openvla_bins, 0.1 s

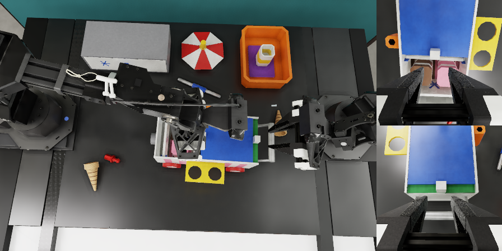R 206 32 638, -71 14 69, 7 -96 27, 34. L 22 16 624, 23 24 94, -3 97 -24, 33. Camera 791, 1 -26 -97

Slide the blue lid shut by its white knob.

128 128 128 128 128 128 147 128 129 130 127 128 128 144
